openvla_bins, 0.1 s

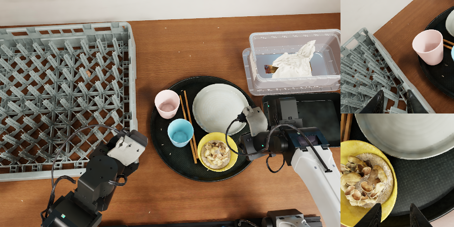R 209 86 812, -32 12 94, 91 -25 34, 27. L -110 52 707, 22 -68 70, 79 54 27, 23. Camera 885, 0 -37 -93

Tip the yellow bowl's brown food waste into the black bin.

127 130 133 128 128 128 78 128 128 128 128 128 128 61
